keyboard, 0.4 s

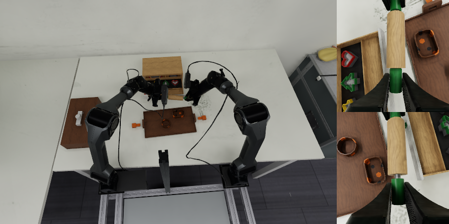R 91 835 555, -49 86 12, 12 -7 99, 16. L -32 837 567, 53 81 23, -10 33 -94, 17. Camera 954, -1 87 49, 100 1 0

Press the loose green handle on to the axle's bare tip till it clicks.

R> x16 L> a1 w1 x16
